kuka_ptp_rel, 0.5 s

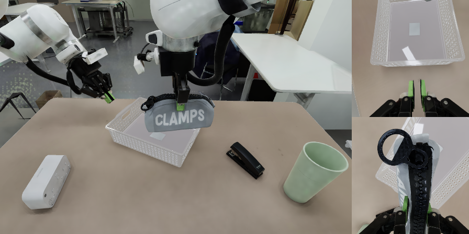R joints 27 13 15 -100 -5 112 -54, 473 -4 175, -1 0 -100, 99 16 -1, 26. L joints -28 28 33 -94 -48 94 134, 594 251 110, -26 -58 -78, -91 41 0, 10. Camera 20 10 484, 78 -1 -62, 0 -100 2

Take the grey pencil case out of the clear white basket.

R: PTP_REL {A1 -2.78, A2 -6.45, A3 -1.90, A4 -8.49, A5 1.91, A6 2.40, A7 -1.29}
R: GRIP(0.1)
L: GRIP(9.7)
